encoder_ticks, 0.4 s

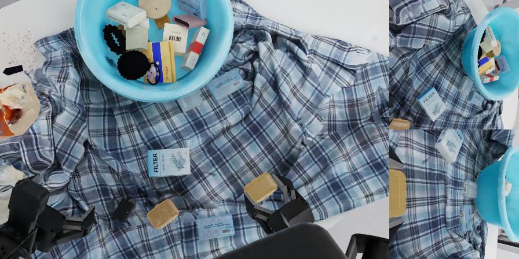R joints 41 -39 36 -119 -15 -3 -34, 191 -124 38, 83 21 -52, 25 -97 1, 63. L joints 21 107 -29 -136 64 -3 10, 298 225 163, 48 -53 -70, -74 -67 0, 106. Camera 153 36 1093, 19 -7 -98, -33 -94 0
2515,1603,2463,695,1881,2014,1665,63,2288,3261,1719,501,2775,2011,2160,106

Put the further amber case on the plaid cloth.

2498,1616,2466,731,1879,1996,1683,86,2288,3261,1719,501,2775,2011,2160,107
